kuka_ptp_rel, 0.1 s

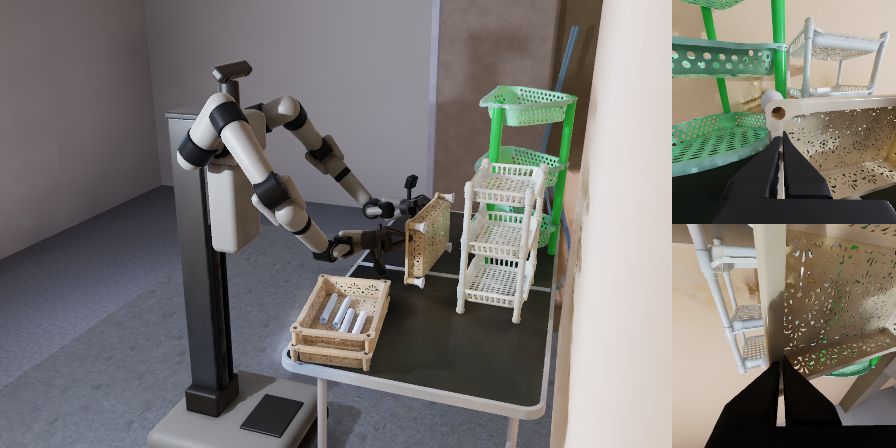R joints -48 13 -102 -69 -134 49 -63, 518 57 162, 97 24 10, -24 97 0, 3. L joints -19 52 -45 -68 66 -55 -20, 545 343 169, 93 -31 20, -32 -95 -2, 2. Camera 918 -1653 842, -32 88 -34, 94 34 0

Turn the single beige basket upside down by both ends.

R: PTP_REL {A1 0.41, A2 -2.38, A3 -2.33, A4 3.99, A5 0.04, A6 2.47, A7 -1.73}
R: GRIP(0.0)
L: PTP_REL {A1 0.80, A2 -2.54, A3 2.38, A4 2.81, A5 -0.09, A6 -1.05, A7 -3.12}
L: GRIP(0.0)
